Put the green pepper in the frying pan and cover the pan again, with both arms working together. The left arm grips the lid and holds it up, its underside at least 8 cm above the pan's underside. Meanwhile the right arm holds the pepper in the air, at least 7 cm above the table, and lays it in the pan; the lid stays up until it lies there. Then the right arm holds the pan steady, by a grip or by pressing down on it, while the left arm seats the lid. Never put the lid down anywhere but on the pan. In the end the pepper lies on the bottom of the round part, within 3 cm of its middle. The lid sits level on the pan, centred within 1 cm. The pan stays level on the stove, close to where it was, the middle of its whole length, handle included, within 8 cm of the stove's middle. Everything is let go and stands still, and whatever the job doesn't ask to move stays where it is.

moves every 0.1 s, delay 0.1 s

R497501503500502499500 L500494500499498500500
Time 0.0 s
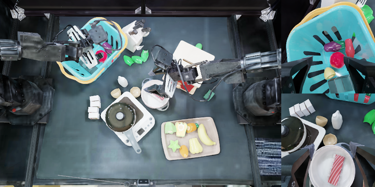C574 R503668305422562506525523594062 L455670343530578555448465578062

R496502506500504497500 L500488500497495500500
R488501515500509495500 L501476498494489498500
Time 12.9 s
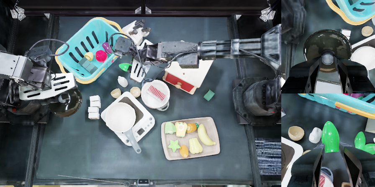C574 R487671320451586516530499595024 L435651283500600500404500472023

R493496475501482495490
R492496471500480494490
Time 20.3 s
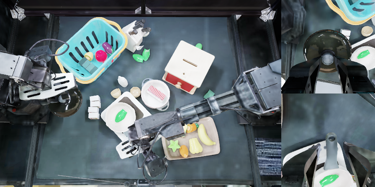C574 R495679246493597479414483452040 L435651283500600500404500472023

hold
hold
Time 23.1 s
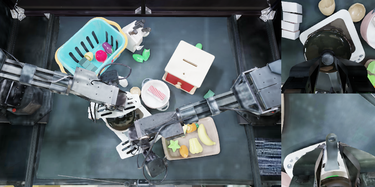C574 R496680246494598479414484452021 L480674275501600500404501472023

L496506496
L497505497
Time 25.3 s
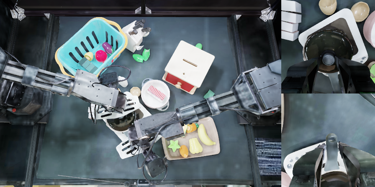C574 R496680246494598479414484452021 L479677274500600501404500473042

L499497498
L500496500
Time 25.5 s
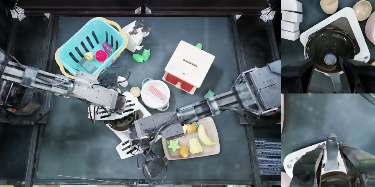C574 R496680246494598479414484452021 L479678274500600501404500473044

L500496500
L500496500
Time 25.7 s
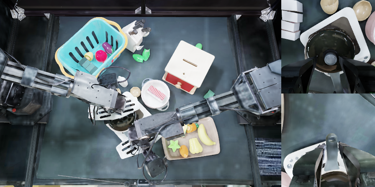C574 R496680246494598479414484452021 L479677274500600500404501473044

R500500500500500500521 L500498499
R500500500500500500521
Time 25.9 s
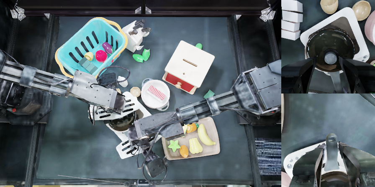C574 R496680246494598479414484452027 L479677274501600500404501473044

R499499500500500501514
hold
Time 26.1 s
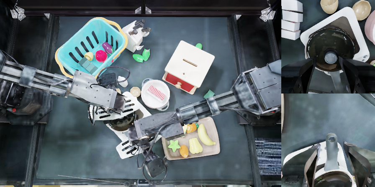C574 R496680246494598479414484452041 L479677274501600500404501473044

hold
hold
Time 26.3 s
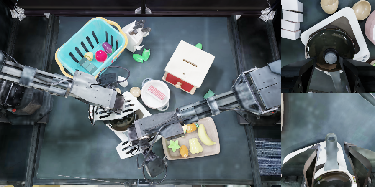C574 R495680246493598479414484452041 L479677274501600500404501473044

hold
R501496501 L501497500
R501492502 L501493500
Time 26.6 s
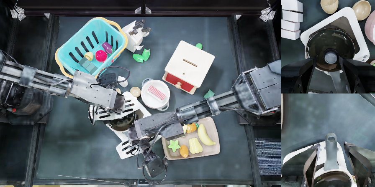C574 R495680246493598479414484452041 L479677274500600501404500473044

R506482505 L500481502
R511472507 L502469502
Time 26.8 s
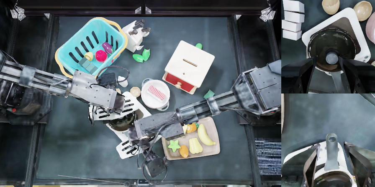C574 R496679247494598479414485451041 L478675274499600501404499473044

R521467510 L493466504
R530470512 L484469507
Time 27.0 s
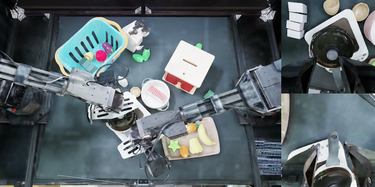C574 R499674248494598479414484451041 L477669274500600501404500473044

R528477512 L483476508
R528480511 L475484511
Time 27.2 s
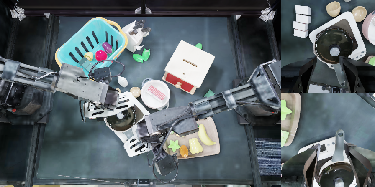C574 R504670249494598479414484451041 L474664275501600500404501473044

R531483511 L468487514
R532483511 L466488516
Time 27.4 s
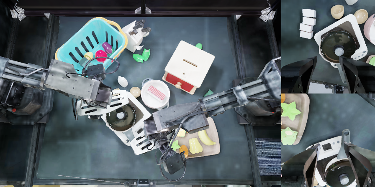C574 R509667251494598479414484451041 L468661276501600500404501473044

R524486509 L469491514
R517491506 L473493512
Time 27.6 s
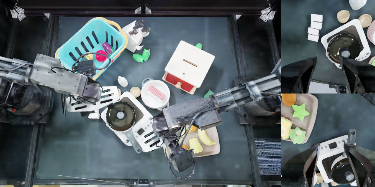C574 R514664253493598479414483451041 L462659278502600500404502473044

R511495504 L478496511
R508497503 L483497510
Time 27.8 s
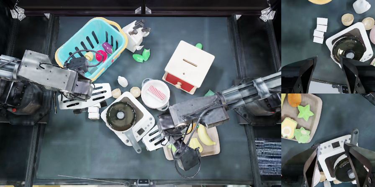C574 R516663253493598479414483451041 L458657279502600500404502473044

R507497503 L486498509
R505497503 L489499507
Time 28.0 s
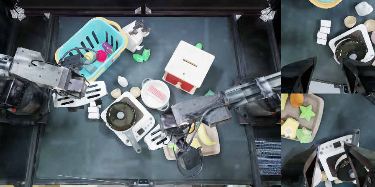C574 R517663254493598479414483451041 L455656280502600500404502473044

R504499502 L491500506
R503500502 L493501506
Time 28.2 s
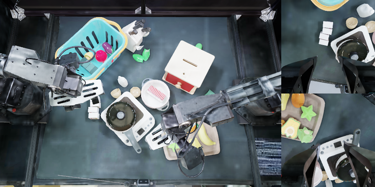C574 R517663254493598479414483451041 L454655280502600500404502473044

R502500502 L493502507
R502499501 L493501507
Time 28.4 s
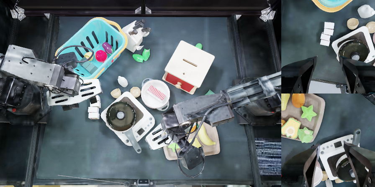C574 R517663254493598479414483451041 L452655281502600500404502473044

R501499502 L493501506
R502500502 L495502505
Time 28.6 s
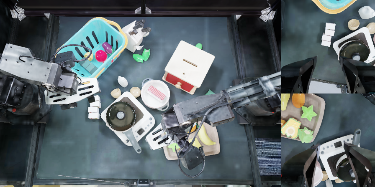C574 R517663254493598479414483451041 L451654281502600500404502473044

L498503504
L500504504
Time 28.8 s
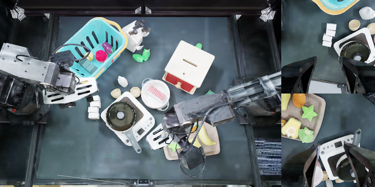C574 R518663254493598479414484451041 L450654281502600500404502473044

L500504504
L500504503
L501503504
L501504502
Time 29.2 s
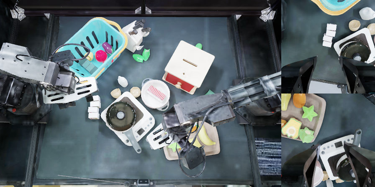C574 R518663254493598479414484451041 L450654282502600500404502473044

L501503502
L500503501
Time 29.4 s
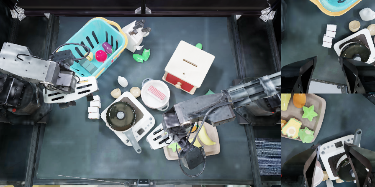C574 R518663254493598479414484451041 L450655282501600500404501473044

hold
hold
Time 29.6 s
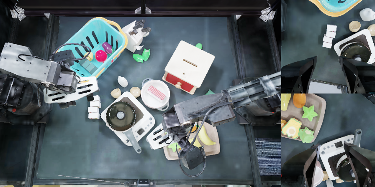C574 R518663254493598479414484451041 L450655282501600500404501473044

hold
hold
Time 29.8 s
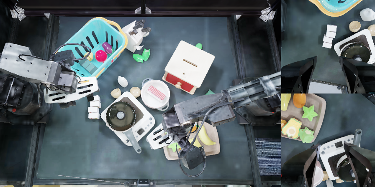C574 R518663254493598479414484451041 L450655282501600500404501473044

hold
hold
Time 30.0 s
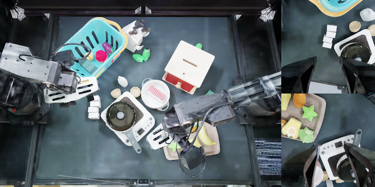C574 R518663254493598479414483451041 L450655282501600500404501473044

hold
hold
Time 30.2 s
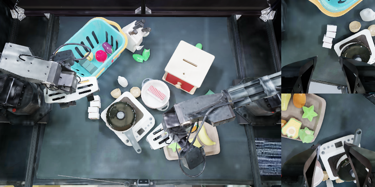C574 R518663254493598479414483451041 L450655282501600501404501473044

hold
hold
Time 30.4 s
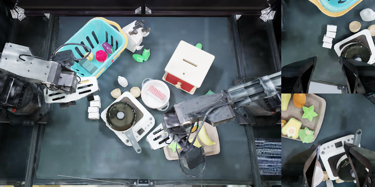C574 R518663254493598479414483451041 L450655282501600501404501473044

hold
hold
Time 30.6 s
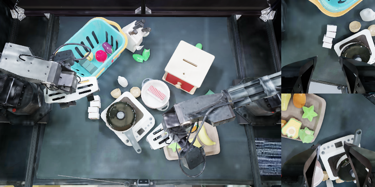C574 R518663254493598479414483451041 L450655282501600501404501473044

hold
hold
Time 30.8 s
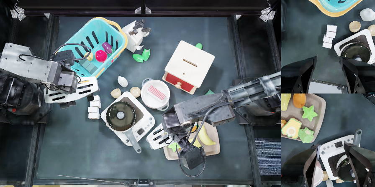C574 R518663254493598479414483451041 L450655282501600501404501473044

done
